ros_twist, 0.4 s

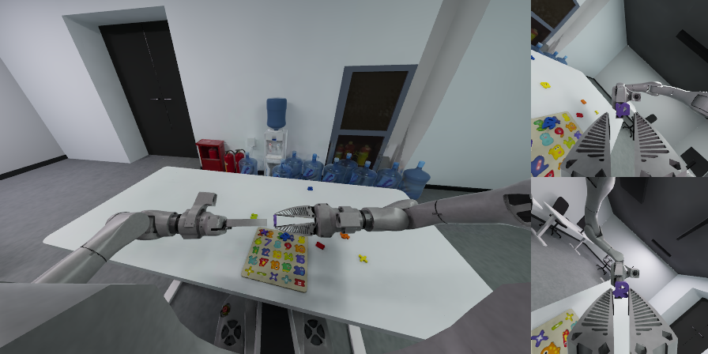R 127 -14 215, -1 100 -1, 70 1 71, 31. L 121 40 213, 0 -100 0, -70 -1 72, 49. Base. Camera -238 26 581, 87 0 -50, 0 -100 -1

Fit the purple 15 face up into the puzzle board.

right_twist: {linear: {x: 0.001, y: 0.001, z: 0.001}, angular: {x: 0.01, y: 0.01, z: 0.00}}
right_gripper: {position: 0.027}
left_twist: {linear: {x: -0.004, y: -0.005, z: 0.000}, angular: {x: -0.01, y: 0.01, z: -0.01}}
left_gripper: {position: 0.048}
cmd_vel: {linear: {x: 0.000, y: 0.000}, angular: {z: 0.000}}
